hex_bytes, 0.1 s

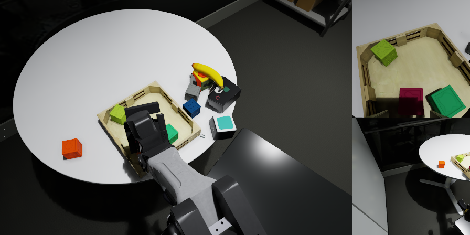R -87 673 321, -22 66 72, 96 2 27, 67. Camera 767, 1 86 51, 100 -1 0

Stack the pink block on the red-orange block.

81C7FA8397F280F7F7128
